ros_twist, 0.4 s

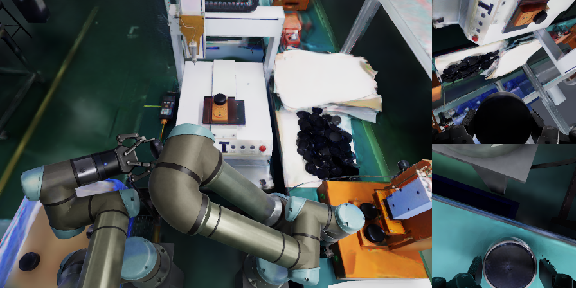R 93 -389 29, 0 0 -100, 95 31 0, 65. L 275 156 367, 52 -81 -27, 79 33 51, 61. Camera -107 -27 993, 54 0 -84, 2 -100 1

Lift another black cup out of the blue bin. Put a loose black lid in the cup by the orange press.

right_twist: {linear: {x: 0.002, y: 0.000, z: 0.006}, angular: {x: 0.01, y: 0.00, z: 0.00}}
right_gripper: {position: 0.024}
left_twist: {linear: {x: 0.000, y: 0.000, z: 0.000}, angular: {x: 0.00, y: 0.00, z: 0.00}}
left_gripper: {position: 0.021}
